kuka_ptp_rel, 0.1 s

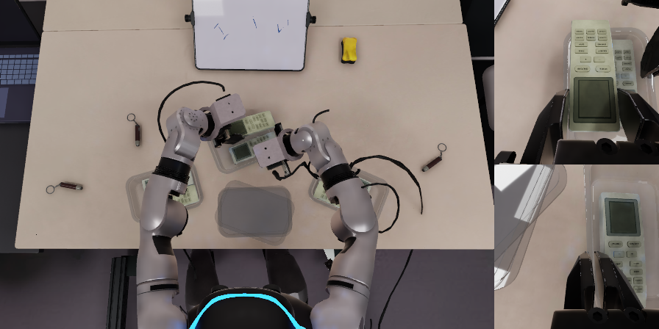R joints -76 -32 63 50 16 -13 71, 338 -41 33, -8 58 -81, 93 34 16, 3. L joints -83 22 -45 61 -14 27 -66, 402 18 79, 19 -59 -79, -95 -33 2, 43. Camera 153 -13 846, 21 1 -98, -2 -100 -2

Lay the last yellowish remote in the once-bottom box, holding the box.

R: GRIP(0.0)
L: PTP_REL {A1 0.32, A2 -0.51, A3 0.28, A4 1.85, A5 0.12, A6 -1.70, A7 0.15}
L: GRIP(0.0)
